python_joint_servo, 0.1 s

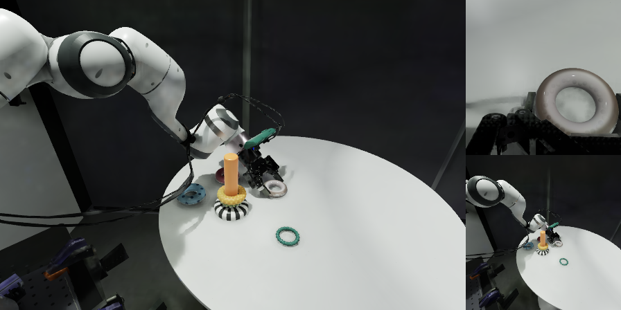R joints 11 62 -10 -74 -53 123 -54, 737 -108 14, 10 -76 -64, -99 -13 0, 81. Camera 193 -485 512, 60 64 -49, 72 -69 -2
arm.servo_j([0.193, 1.079, -0.167, -1.294, -0.928, 2.154, -0.951])
arm.gripper.move(0.081)

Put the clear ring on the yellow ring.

arm.servo_j([0.202, 0.959, -0.167, -1.387, -0.929, 2.136, -0.974])
arm.gripper.move(0.041)
